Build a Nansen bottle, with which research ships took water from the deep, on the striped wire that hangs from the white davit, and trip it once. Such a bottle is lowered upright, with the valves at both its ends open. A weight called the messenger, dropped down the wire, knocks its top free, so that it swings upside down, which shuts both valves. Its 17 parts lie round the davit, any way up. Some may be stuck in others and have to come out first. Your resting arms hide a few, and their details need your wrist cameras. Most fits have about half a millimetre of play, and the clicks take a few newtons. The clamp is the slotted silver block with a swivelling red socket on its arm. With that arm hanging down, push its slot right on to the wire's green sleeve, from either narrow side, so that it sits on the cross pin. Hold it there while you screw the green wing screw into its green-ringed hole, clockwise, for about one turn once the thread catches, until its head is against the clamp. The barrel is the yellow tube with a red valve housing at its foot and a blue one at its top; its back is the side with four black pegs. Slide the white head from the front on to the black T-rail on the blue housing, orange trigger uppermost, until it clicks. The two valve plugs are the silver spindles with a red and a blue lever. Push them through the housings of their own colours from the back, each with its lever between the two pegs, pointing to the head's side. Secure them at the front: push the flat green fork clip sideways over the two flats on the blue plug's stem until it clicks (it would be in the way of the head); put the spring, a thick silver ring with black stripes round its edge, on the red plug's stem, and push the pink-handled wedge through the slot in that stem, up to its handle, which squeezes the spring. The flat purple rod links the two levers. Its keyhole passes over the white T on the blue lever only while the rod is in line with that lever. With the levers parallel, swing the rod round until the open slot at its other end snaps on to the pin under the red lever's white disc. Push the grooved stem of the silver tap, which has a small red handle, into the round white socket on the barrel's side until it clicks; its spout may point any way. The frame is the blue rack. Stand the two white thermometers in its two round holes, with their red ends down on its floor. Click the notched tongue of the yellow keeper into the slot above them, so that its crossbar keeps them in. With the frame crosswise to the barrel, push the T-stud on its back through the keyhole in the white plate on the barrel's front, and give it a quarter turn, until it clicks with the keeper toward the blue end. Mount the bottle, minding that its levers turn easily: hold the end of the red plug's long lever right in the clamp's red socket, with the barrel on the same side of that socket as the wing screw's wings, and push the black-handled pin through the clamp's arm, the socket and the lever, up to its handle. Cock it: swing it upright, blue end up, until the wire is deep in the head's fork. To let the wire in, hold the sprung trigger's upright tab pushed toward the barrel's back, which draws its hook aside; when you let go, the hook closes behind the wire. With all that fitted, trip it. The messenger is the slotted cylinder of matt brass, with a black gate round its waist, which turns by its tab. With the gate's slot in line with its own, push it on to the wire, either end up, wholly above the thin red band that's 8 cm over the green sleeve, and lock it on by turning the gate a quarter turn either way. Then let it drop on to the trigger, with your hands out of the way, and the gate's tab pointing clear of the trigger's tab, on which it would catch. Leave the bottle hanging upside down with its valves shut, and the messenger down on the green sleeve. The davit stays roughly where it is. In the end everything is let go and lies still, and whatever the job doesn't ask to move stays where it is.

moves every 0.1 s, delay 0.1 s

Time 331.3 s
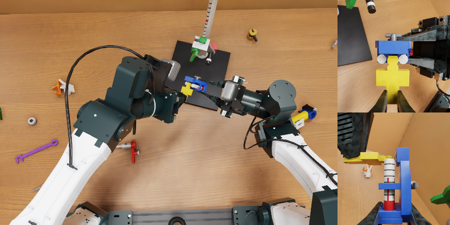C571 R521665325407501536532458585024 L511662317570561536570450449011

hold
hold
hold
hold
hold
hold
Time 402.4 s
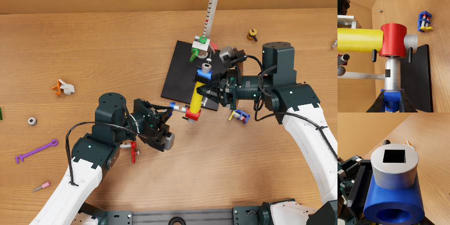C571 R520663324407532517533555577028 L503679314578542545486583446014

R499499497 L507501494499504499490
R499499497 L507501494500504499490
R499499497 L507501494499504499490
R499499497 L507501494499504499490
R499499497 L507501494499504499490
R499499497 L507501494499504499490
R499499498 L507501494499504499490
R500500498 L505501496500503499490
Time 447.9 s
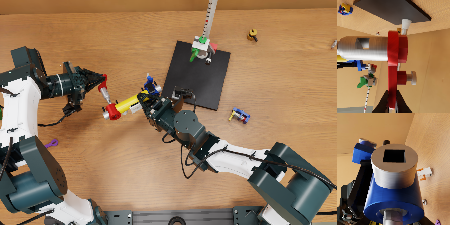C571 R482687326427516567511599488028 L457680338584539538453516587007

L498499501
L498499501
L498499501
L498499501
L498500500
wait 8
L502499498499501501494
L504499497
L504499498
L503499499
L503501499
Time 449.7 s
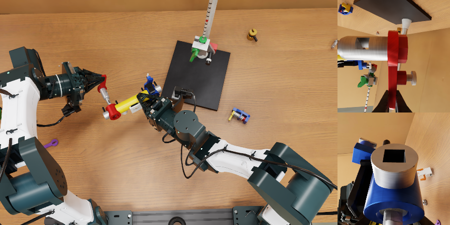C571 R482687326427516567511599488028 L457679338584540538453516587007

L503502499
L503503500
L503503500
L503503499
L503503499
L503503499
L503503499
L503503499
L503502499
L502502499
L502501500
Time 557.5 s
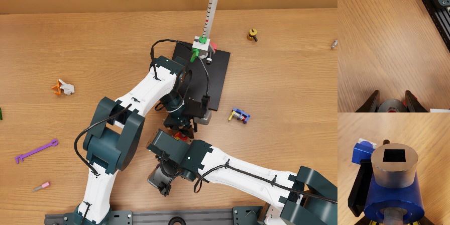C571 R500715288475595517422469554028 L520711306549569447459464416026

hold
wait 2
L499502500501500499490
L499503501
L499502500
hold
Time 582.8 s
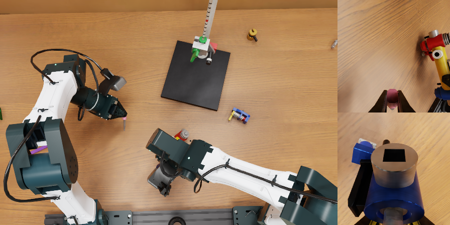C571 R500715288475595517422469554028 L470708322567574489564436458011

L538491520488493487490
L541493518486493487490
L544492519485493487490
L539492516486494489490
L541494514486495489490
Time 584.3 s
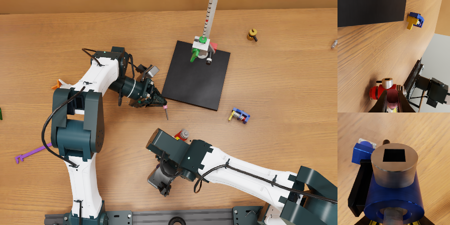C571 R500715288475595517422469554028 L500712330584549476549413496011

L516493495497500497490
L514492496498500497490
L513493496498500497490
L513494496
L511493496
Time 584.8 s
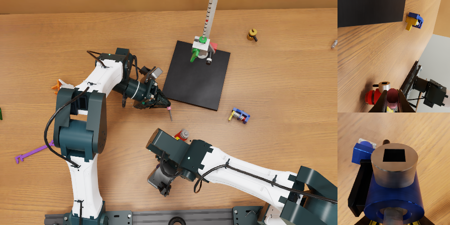C571 R500715288475595517422469554028 L502713329585547476548412498011

L510492496
L508492497
L508491498
L508491498
L508491498
L508491498
L508491498
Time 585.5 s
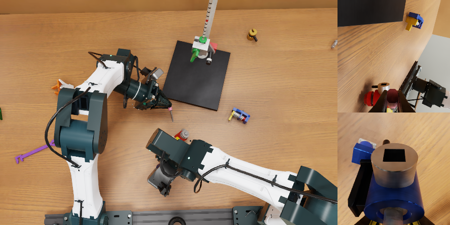C571 R500715288475595517422470554028 L503713329585547475548412499011

L507492498
L504493499
L502494500
L501495501
L501495501
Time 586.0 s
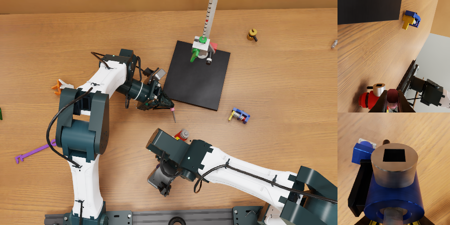C571 R500715288475595517422470554028 L505712328585545475547412500011

L500495501
L500495501
L500495501
L501495501
L501495501
L500495501
L500495501
L501495501
L501495501
L500495501
L500495501
L500495501
R498500499499500501490 L500495501
R496500497 L500495501
R495499497499499502490 L500495501
R495499498 L500497501
R494499497 L501498501
R493498496498499503490
R492498496498499503490
R491498495498499503490
R490498494497498504490
R489498494497498504490
R488498493497498504490
R487498492496498505490
R487498492496498505490
R487498490496497505490
R486498490496497505490
R486498489495497506490
R486498489495497506490
R486498490495497506490
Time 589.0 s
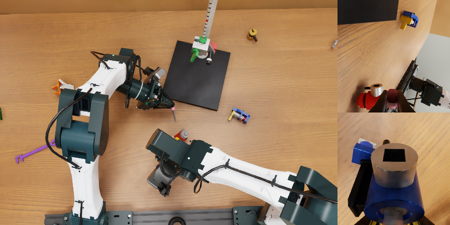C571 R500715288475595517422469554028 L505711328586545475547412499011

R486498490495497505490
R486498489495497505490
R486498490495497506490
R486498490495497506490
R486498490495497505490
R487498489495497505490
R486498490495497506490
R486498490495497506490
R486498490495497505490
R486498489495497505490
R486498490495497506490
R486498490495497506490
R486498490495497505490
R486498489495497505490
R486498490495497506490
R486498490495497506490
R487498489495497505490
R486498490495497505490
R486498490495497506490
R486498490495497506490
R486498489495497505490
R486498490495497505490
R486498490495497506490
R487499487494497505490
R489500485493497505490
R488500484493497505490
R487500483492497505490
R487498486493497505490
R487497489494498505490
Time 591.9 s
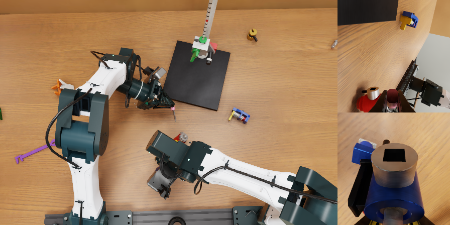C571 R500716285473595514421470554028 L505711328586545475547411499011

R487496489494498505490
R487496489494498505490
R487496489494498505490
R487496489494498505490
R487496489494498505490
R488497489495498505490
R489497491495498504490
R492498495497499503490
R494498496498499503490
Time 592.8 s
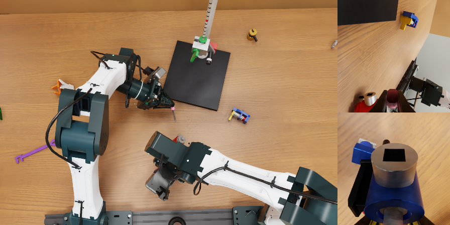C571 R498715283471595510421470554028 L505711328586545475547411499011

R495499498
R495499498
R495499498
R495499498
R495499498
R495499498
R496499498
R497499498
hold
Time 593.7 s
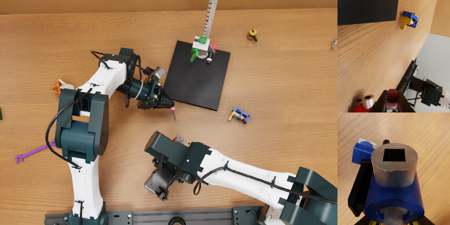C571 R497715283469595509422469554028 L505711328586545475547411499011

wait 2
L499503498499500501490
L499506497499499503490
L499510493497498504490
L499514488494497505490
L498516486493498505490
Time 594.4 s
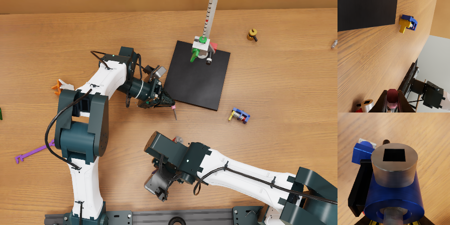C571 R497715283468595509422469554028 L506711329586546477547412498011

L497517485492498505490
L497516485493498505490
L497516484494498505490
L498513484495498505490
L499511484495499504490
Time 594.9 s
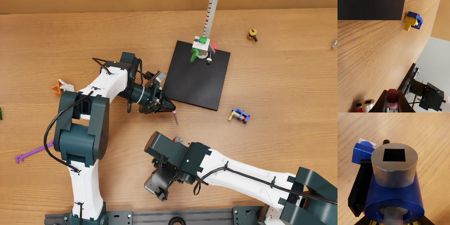C571 R497715283468595508422469554028 L506714326586546478548412502011

L498510485495499504490
L498510487496499504490
L498509488496500503490
L498509489496500503490
L497509490496500503490
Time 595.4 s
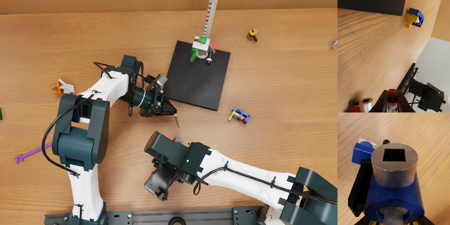C571 R497715283468595508421469554028 L507714324586547478548413504011

L497509491496500503490
L497509492497500503490
L497509492497500503490
L497509492497500503490
L496509492497500503490
L496509492497500503490
L496509492497500503490
L496509492497500503490
L496509492497500503490
L497507493498500503490
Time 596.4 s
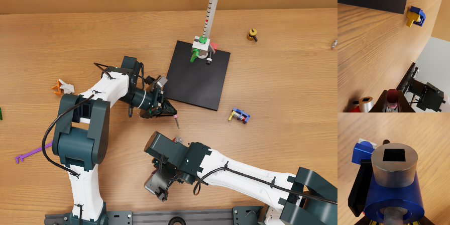C571 R497715283468595508421469554028 L507715322585547477549413506011

L498505496
L499503498
hold
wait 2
L500501498
L501501496
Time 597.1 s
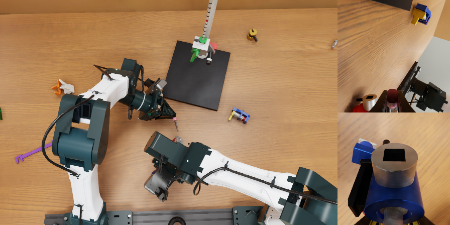C571 R497715283468595508421469554028 L506716321584548476551414507011

L501500495
L502500494
L502500493
L502501493
L502500493
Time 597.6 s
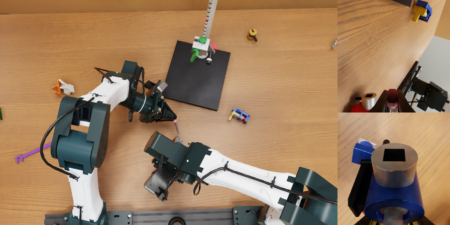C571 R497715283468595508421469554028 L507716319584548477551414506011

L502501495
L501500496
L501500498
hold
hold
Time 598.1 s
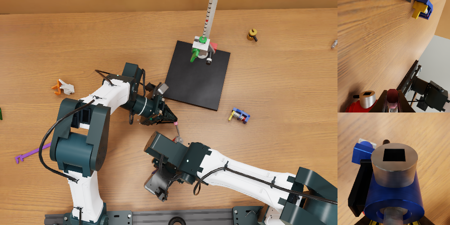C571 R497715283468595508421469554028 L507716317584548476551414506011

hold
L500501499
L500501498
hold
hold
hold
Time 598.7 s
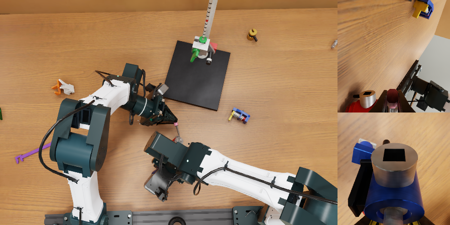C571 R497715283468595508421469554028 L507716317584548476551414507011

hold
L501500498
L501500496500501500490
L501500496
hold
hold
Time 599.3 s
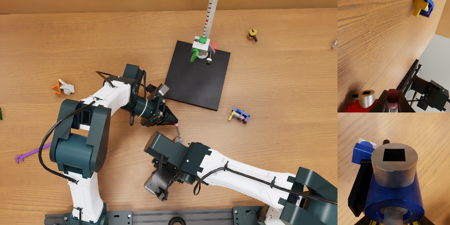C571 R497715283468595508421469554028 L508716316584548476551414506011

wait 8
L499499500
L499499500501500501490
hold
hold
hold
hold
hold
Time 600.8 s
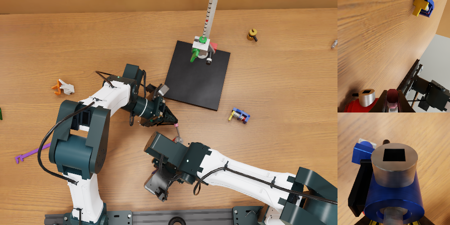C571 R497715283468595508421469554028 L507716316584549476552415506011

hold
L500500499
L500501497
L500500498
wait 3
L501501497498500500490
L502502494496499501490
L502502494496499501490
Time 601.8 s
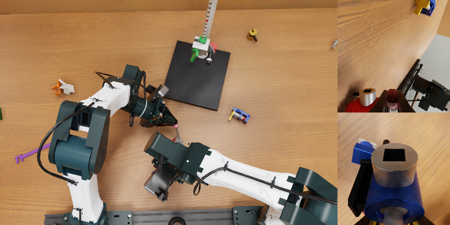C571 R497715282468595508421469553028 L507716315584550476552415506011

L502502495496500500490
L502502495497500500490
L502502496
L502502496
L502502495
L502502495
L502501495
L502501495
L502502496
L502502496
L502502496
L502502496
L502501496
L502502496
L502502496
L502502496
L502501496
L502501496
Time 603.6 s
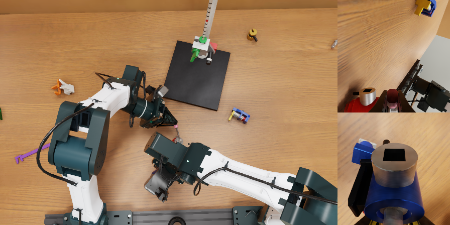C571 R497715282468594508421469553028 L507716315584550477553415507011

L502501496
L502502496
L502501496
L502501496
L502501496
L502501496
R500499503501501500490 L503501495
R499498506 L503501493
R499498506 L503500494
R498497507503500500490 L504500492497502499490
R498496510504500500490 L504500491497502499490
R498496509504500500490 L504500491497502499490
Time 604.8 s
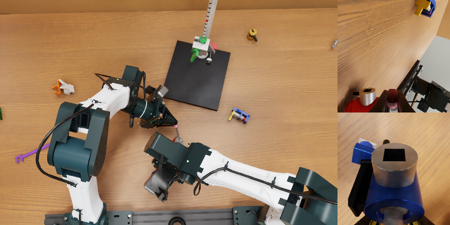C571 R497715282468594508422469554028 L507716315584550477552415507011

R498497509504500500490 L504500491497502499490
R498497509504500500490 L504500491497502499490
R498497509504500500490 L504500491497502499490
R498497509504500500490 L504500491497502499490
R498497509504500500490 L504500491497502499490
R498497509504500500490 L504500491497502499490
R498497509504500500490 L504500491497502499490
R497495512505500500490 L505500489496503499490
R497494515506500501490 L506500487496503499490
R497493517507500501490 L507500485495504498490
R497493516507500501490 L507500485495504498490
R497494516507500501490 L507500486496504498490
R497493516507500501490 L507500486495504498490
R497493516507500500490 L507500486495504498490
R497493516507500501490 L507500486495503498490
R497493516507500501490 L506501486495503499490
R497494516507500501490 L506501486495503499490
R497494516507500501490 L506501486495503499490
R497493518508499501490 L507501484494503498490
R496492520509499501490 L508501482493504497490
R496491522510499501490 L509502480492504497490
R496490523511499501490 L510502479491504496490
R496490523510499501490 L510502479491504496490
R496490523510499501490 L510502479491504496490
R496490523510499501490 L510502479491504496490
R496490523510499501490 L510502479491504496490
R496490523510499501490 L510502479491504496490
R496490523510499501490 L510502479491504496490
R496490523511499501490 L510502479491504496490
R496490523511499501490 L510502479491504496490
R496489525511499501490 L510502477490504496490
R495488527512499501490 L510503475489505496490
R495488529513499501490 L511503473489505496490
R495487530514499501490 L511503471488505496490
R495487530514499501490 L511504471487505496490
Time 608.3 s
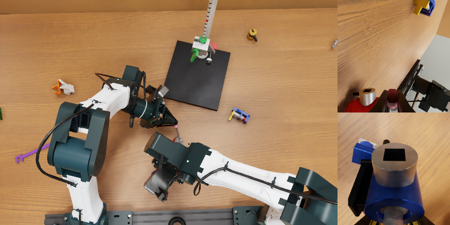C571 R497715282468594508422469554028 L507716315584550477552415505011

R495487530514499501490 L511504472488505496490
R495487530514499501490 L511504472488505496490
R495487530514499501490 L511504471487505496490
R495487530514499501490 L511504471487505496490
R495487530514499501490 L511504472487505497490
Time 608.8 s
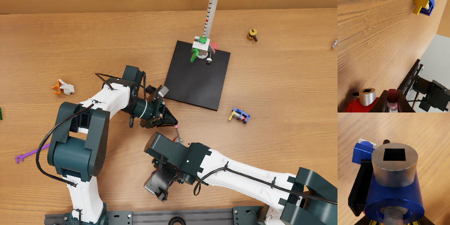C571 R497715282468594508422469554028 L507716315584549477552415505011

R495487530514499501490 L511504472487505497490
R495487531514499501490 L511504472487504497490
R495486532515499501490 L511504470486505496490
R495485534516499501490 L512504468485505496490
R494484536517499501490 L512505466485505496490
R494483538518499501490 L513505465484506496490
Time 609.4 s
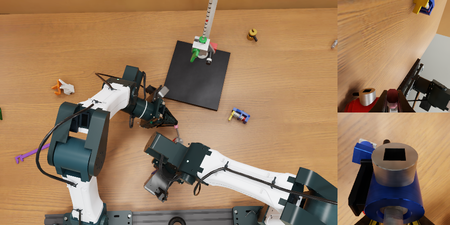C571 R496715282468594508422469554028 L507716315584549477552414504011

R495483538518499501490 L513504467485506496490
R495483538518499501490 L513504467485505496490
R495483538518499501490 L513504467484505496490
R495484539518499500490 L513504467484505496490
R495483539518499500490 L513504468485505496490
R495483539518499501490 L513504468485505496490
R495483539518499501490 L513504468485505496490
R495483539518499501490 L513504468485505496490
R495485535517499500490 L511504472486504496490
R495486531516499500490 L510503476487503496490
R495487529514499500490 L509503479488503497490
R496489526513499500490 L508504481488502497490
R496490523512499500490 L507504483489502497490
R497491521510499500490 L506503486490502497490
R497492518509499500490 L505503489491501498490
R498494515508499499490 L504503492492501498490
R498495513507499499490 L503503495493500498490
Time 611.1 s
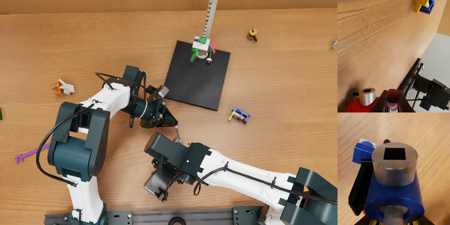C571 R496715282468594508422469554028 L507716315584550476552415504011

R499496510505499499490 L503502498494500498490
R499497508504500499490 L502502501495500498490
R500498506503500499490 L501502504496499499490
R500499505 L501501504497499498490
R500500503502500499490 L501501507498499499490
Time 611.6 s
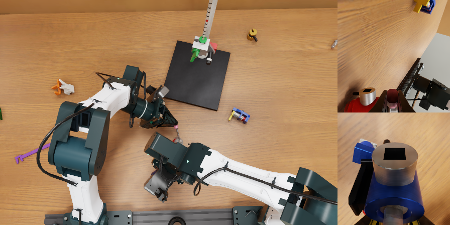C571 R496715282468594508422469554028 L507716315583550476552415505011

R501501500500500499490 L500501510499498499490
L500501510
L500501510
L500501510
L500501510
L500501510
L500501510
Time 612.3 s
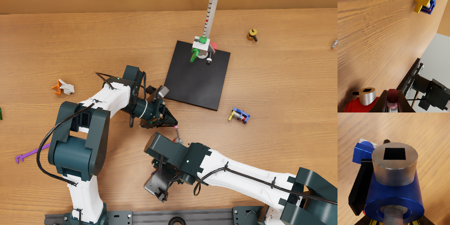C571 R497715282468595508421469554028 L507716315583550476552415506011

L499500508
L499500505
L499499503
L499500503
L499500503
L499500503
L499500503
L499500503
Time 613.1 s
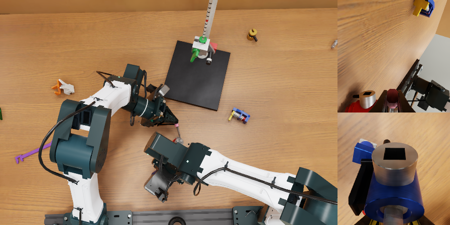C571 R497715282468595508421469554028 L508716316584549476552415506011

L499500502
L499500501
L499499501
L498500501
L498500502
L499500501
L499500501
L498500501
L498500501
L498500501
L498500501
L498500502
L499500500
L499500498499500500490
L499500498
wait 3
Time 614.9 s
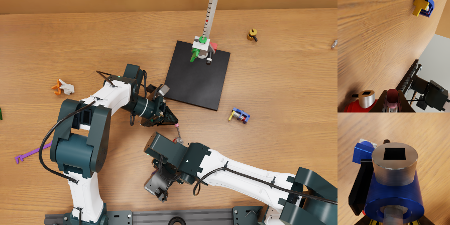C571 R497715282469595508421470554028 L508716316584548475551415507011

L500501498
L499502497
L499502497
L499502497
L499502497
L499502497
L499502497
L499502497
L499502496
L499502496
L500501498
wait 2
L501500498499501500490
L501500496
L502501496
L502501495499501500490
L502501495
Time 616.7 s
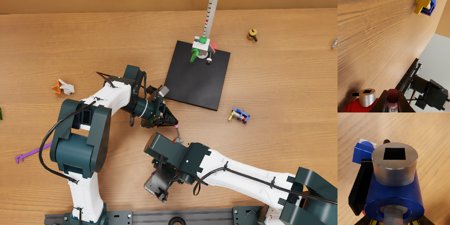C571 R497715282469595508421470554028 L508717315584548475551415508011

L502501496
L502501496
L502501496
L502501496
L502501496
L502501496
L501500497
L500501498
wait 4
L501501497
L502501496499501500490
L502501496
L502501495
L502501496
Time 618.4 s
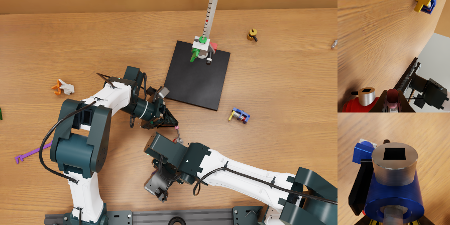C571 R497715282469595508421470554028 L508717314584547474551414509011

L501501497
L501501498
L501501498
L501501498
L501501498
L501501498
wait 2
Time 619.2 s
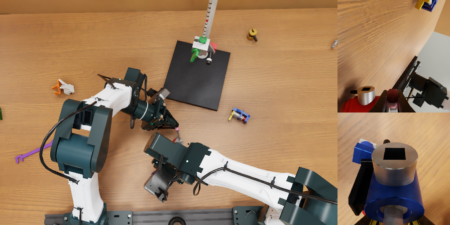C571 R497715282469595508421470554028 L508717313584547473551414510011

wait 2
L501500497498500500490
L502501495497500499490
L502501494497500499490
L503502493496500498490
L503501493495500497490
L503501495496499497490
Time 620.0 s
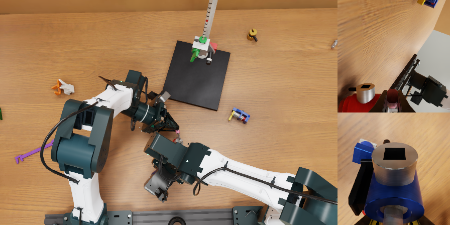C571 R497715282469595508421470554028 L509717310584545471550415513011

L502501497497499497490
L502501499497499498490
L501500500
hold
L502500499498500497490
L503501497498500497490
L503501495497500496490
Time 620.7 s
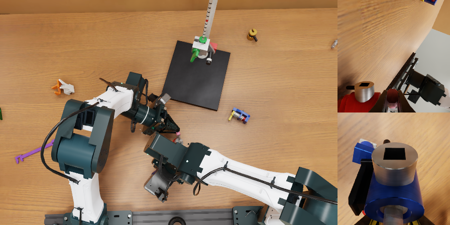C571 R497715282469595508421470554028 L509718309585544471549414515011

L503501494497499495490
L503501496497499496490
L503500497498500497490
L502501499
hold
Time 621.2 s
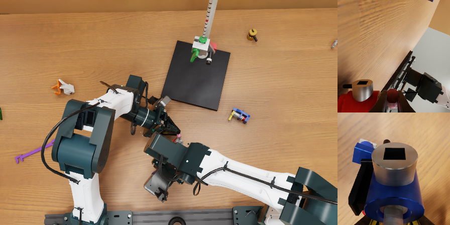C571 R497715282469595508422470554028 L510718308587540470546413517011

hold
hold
hold
hold
hold
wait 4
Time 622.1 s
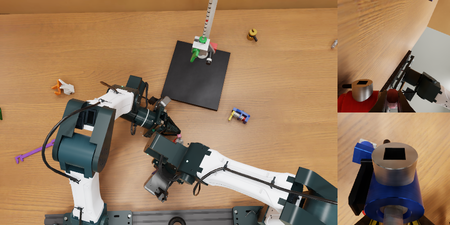C571 R497715282469595508422470554028 L510718308587539470545413517011

hold
R499499503501499500490 L501500499
R499498506502499500490 L501500497500499500490
R499498505 L501500497
R498497507503499501490 L501500495
R497496510504499502490 L500500493500499503490
R497496510504499501490 L500500493500499503490
R497496509504499501490 L500501493499500503490
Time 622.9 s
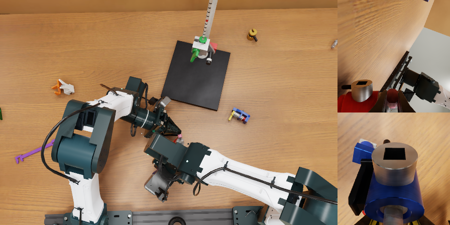C571 R497715282470595508422470555028 L510717308589537472542411516011

R496496509504499502490 L500501494498500503490
R496496509504499502490 L500501494499500503490
R497496509504499501490 L500501494499500503490
R497496509504498501490 L500501493498501503490
R497496509504498502490 L500501494498501503490
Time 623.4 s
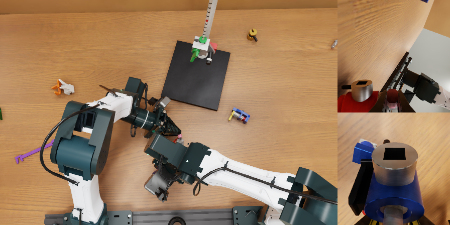C571 R497715282470595508422471555028 L510717308589537473542411517011

R497496509504498502490 L500501495499501503490
R504502498500499499490 L499501504501500501490
R512508488495500497490 L499501513502499499490
R510507490496500497490 L499500511502499500524
R508506492497500498490 L498500510502499500524
R506505494 L496499507501499502517
R506504495498500499490 L494497506501499502500
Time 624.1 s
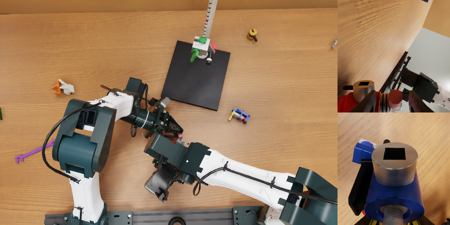C571 R497715282470595508422471555028 L511718307589536472541411518034

R505503496 L491496507502499503500
R504503496 L488496508502499503500
R503503496498500500490 L485494509502499502500
R502502497 L483493510503498502500
R503502497 L481493514505499501500
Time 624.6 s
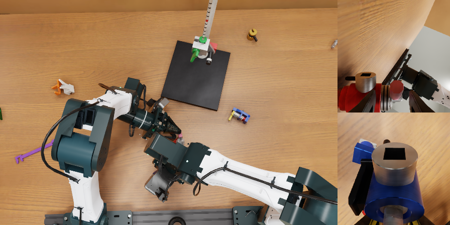C571 R498715282470595508421471555028 L508717306588536470543412521034

R503502497499500500490 L479492518507499501500
R502501498 L478493524511500502500
R502501498 L476495525514501504500
R502501498 L474498529517504507500
R501501498 L470500531520505509500
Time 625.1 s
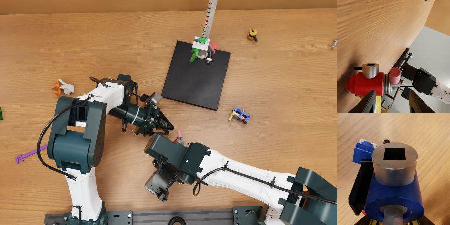C571 R498715282470595508421471554028 L502714311587540470546412516034

R501501498 L466502534523508512500
L463502534523509514500
R496492502500501502490 L459502534524511515526
R490484505501501504490 L456502533523511516526
R491479505501501504490 L452500531523512517511
